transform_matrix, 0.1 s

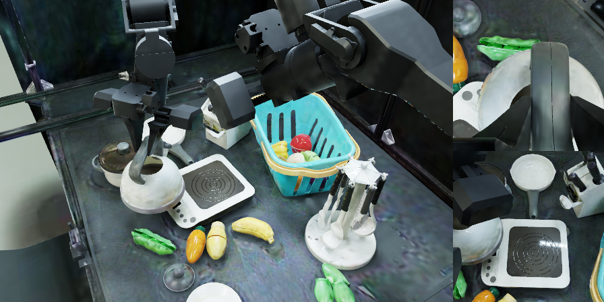R -36 -111 340, -8 74 -67, 99 11 0, 86. L -172 17 195, -31 -26 -91, -67 74 2, 17. Camera -300 -525 672, 35 65 -67, 88 -48 0
right matrix: -0.078 0.994 -0.082 -0.036 0.663 0.113 0.740 -0.111 0.744 0.003 -0.668 0.340; gripper: 0.086
left matrix: -0.675 -0.668 -0.313 -0.172 -0.615 0.744 -0.262 0.017 0.408 0.015 -0.913 0.195; gripper: 0.017

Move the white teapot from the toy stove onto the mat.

right matrix: -0.078 0.994 -0.082 -0.036 0.662 0.113 0.741 -0.111 0.745 0.003 -0.667 0.340
left matrix: -0.827 -0.406 -0.389 -0.246 -0.377 0.914 -0.154 0.043 0.418 0.020 -0.908 0.195; gripper: 0.000
